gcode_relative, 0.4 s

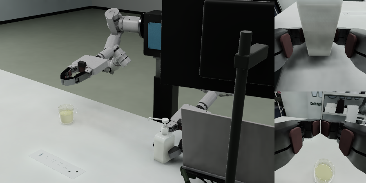R 898 -172 239, 98 -8 -16, -8 -100 0, 13. L 961 406 41, 90 -24 -38, -26 -97 -1, 60. Base. Camera 2238 960 867, -82 -44 -37, -47 88 0

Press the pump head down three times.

T1 G91 G1 X1.0 Y12.6 Z0.0 A0.1 B-0.2 C1.2 S13.3
T2 G91 G1 X-9.4 Y-80.5 Z-0.3 A0.1 B0.0 C-4.1 S59.0
M100 (base) 0.0 0.0 0.1
